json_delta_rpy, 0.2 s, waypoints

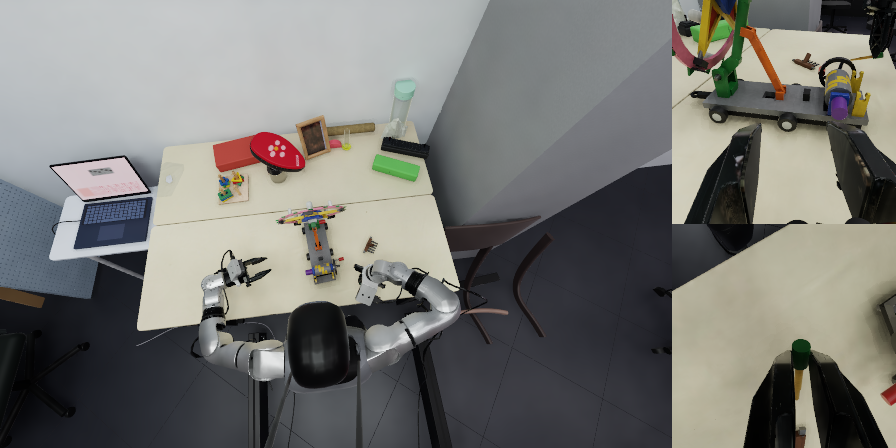R 203 -128 66, -3 28 -96, 41 88 24, 9. L 276 184 121, 33 -93 -15, -94 -33 1, 38. Camera 45 -41 994, 38 -2 -93, -9 -100 -2

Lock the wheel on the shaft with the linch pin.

{"right": {"position": {"x": 9.3, "y": 12.0, "z": 11.8}, "rotation": {"roll": 5.0, "pitch": 5.6, "yaw": -8.8}, "grip": 0.00}, "left": {"position": {"x": 0.0, "y": -0.4, "z": 0.4}, "rotation": {"roll": -0.3, "pitch": -0.2, "yaw": 0.2}, "grip": 0.47}}
